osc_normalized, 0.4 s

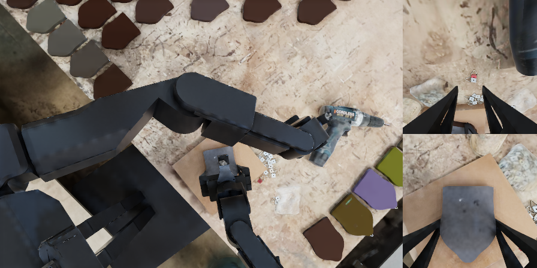R 317 -45 32, 20 45 -87, 91 -42 0, 93. L 528 -78 43, -2 -1 -100, -3 -100 1, 45. Camera 287 20 819, 6 8 -100, 82 -58 0

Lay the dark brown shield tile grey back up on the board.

[-0.004, -0.001, -0.005, 0.000, 0.000, 0.000, -0.52, -0.003, -0.002, -0.001, -0.004, 0.004, 0.001, 0.09]
